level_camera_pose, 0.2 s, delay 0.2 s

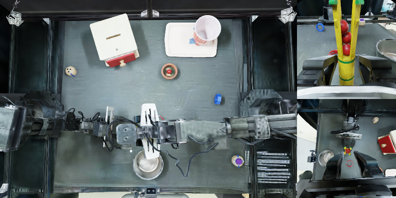R -58 637 -50, -60 80 -5, -7 1 100, 33. L -72 774 -54, 98 16 -9, -9 0 -100, 29. Camera 849, -1 100 8, 100 1 0
R485659237440580495493501600033 L482694237598516491491500400029

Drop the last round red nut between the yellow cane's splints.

R494656252444583506515503599034 L482694236598517491491500400000
